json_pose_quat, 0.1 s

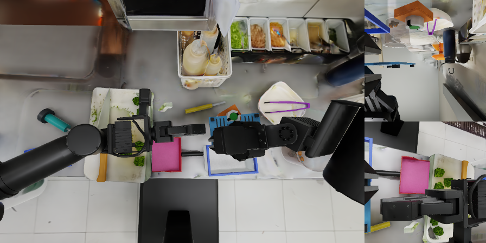R 302 -101 231, -6 51 -86, 100 9 -1, 10. L 339 -59 211, 9 -100 0, 0 0 100, 28. Camera 293 -6 707, 14 -1 -99, 0 -100 1
{"right": {"position": [0.302, -0.101, 0.231], "rotation": [0.203, -0.651, -0.710, -0.176], "gripper": 0.010}, "left": {"position": [0.339, -0.059, 0.211], "rotation": [0.708, 0.705, 0.032, 0.031], "gripper": 0.028}}

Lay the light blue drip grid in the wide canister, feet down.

{"right": {"gripper": 0.000}, "left": {"position": [0.340, -0.066, 0.209], "rotation": [0.708, 0.705, 0.032, 0.030], "gripper": 0.024}}
